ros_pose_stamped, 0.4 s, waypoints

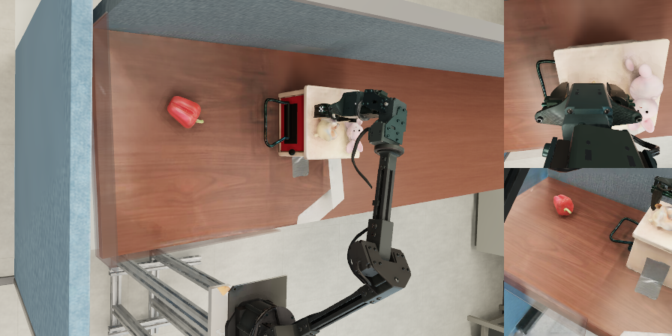R 428 -120 123, 1 -1 -100, -8 -100 1, 52. Camera 356 493 762, -5 -55 -83, 1 -83 55
pose: {position: {x: 0.4276, y: -0.1196, z: 0.1225}, orientation: {x: 0.999, y: -0.039, z: 0.005, w: 0.007}}
gripper: {position: 0.0515}

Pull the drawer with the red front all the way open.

pose: {position: {x: 0.4277, y: -0.1213, z: 0.1193}, orientation: {x: 0.999, y: -0.044, z: 0.004, w: 0.006}}
gripper: {position: 0.0532}
